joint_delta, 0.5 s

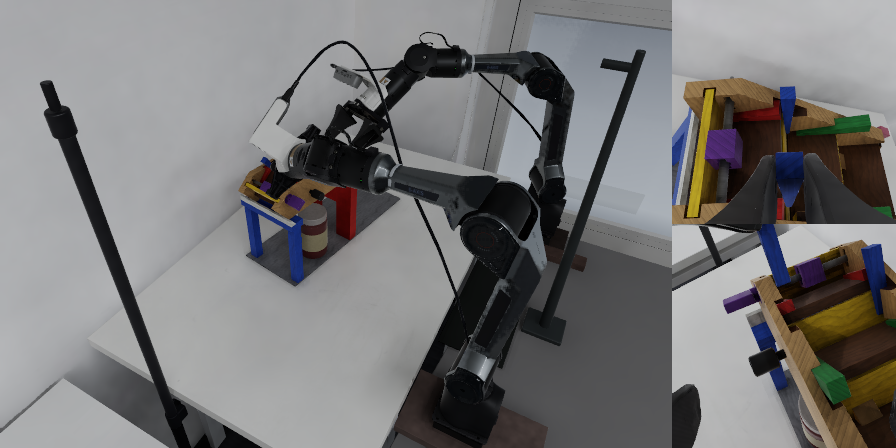R joints 28 101 -96 41 47 -43, 386 29 295, 38 73 -57, 83 -54 -13, 88. L joints -4 87 -77 -49 38 14, 438 170 303, 72 -48 -50, -14 -80 58, 11. Camera -27 787 775, 38 -68 -63, -87 -49 0

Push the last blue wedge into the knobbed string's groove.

R500500500500500500501 L490498513497486508489
